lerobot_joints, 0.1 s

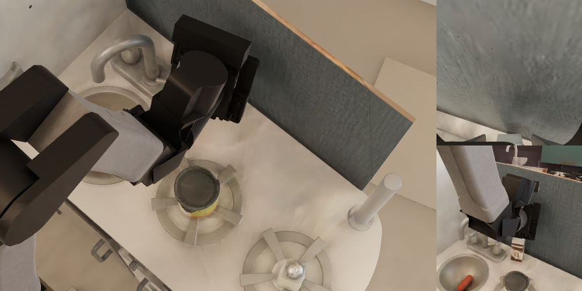R joints -3 110 37 41 -16 -9, 425 17 118, 84 23 -49, 26 -97 0, 61. Camera 96 -246 1054, 25 20 -95, 63 -78 0
{"j1.pos": -3.0, "j2.pos": 109.5, "j3.pos": 37.4, "j4.pos": 41.4, "j5.pos": -15.6, "j6.pos": -8.8, "grip.pos": 82}

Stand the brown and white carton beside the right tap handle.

{"j1.pos": -3.0, "j2.pos": 101.3, "j3.pos": 38.1, "j4.pos": 33.4, "j5.pos": -15.6, "j6.pos": -9.0, "grip.pos": 81}
